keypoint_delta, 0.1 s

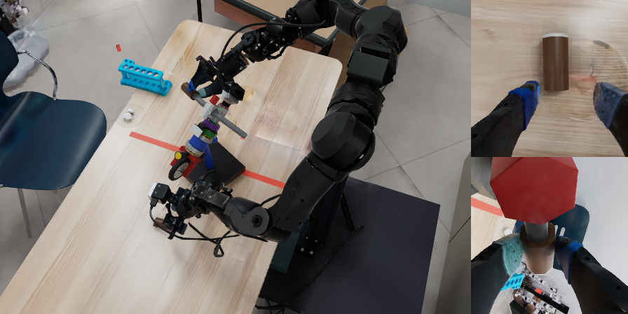R -105 966 845, -78 57 -24, -55 -82 -17, 25. L -168 1184 604, -49 86 17, 32 -1 95, 42. Camera 1240, 0 83 56, 100 0 0

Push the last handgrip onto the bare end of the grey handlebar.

R504500495483476494512516499 L493503500502502500504502490
